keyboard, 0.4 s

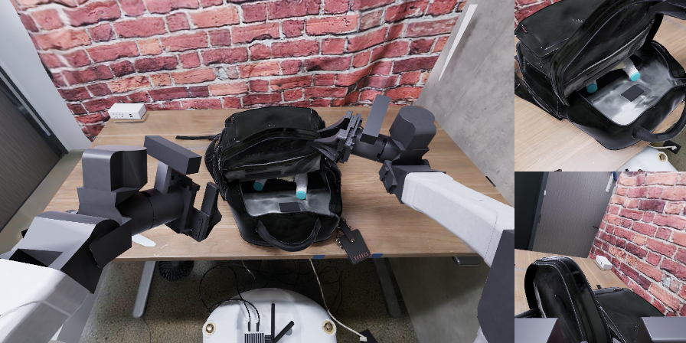R 129 374 455, -89 -2 46, 43 -34 83, 20. L -117 402 274, 47 55 69, 83 -1 -56, 73. Camera 632, -1 73 69, 100 2 0

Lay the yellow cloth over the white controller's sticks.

R> x1
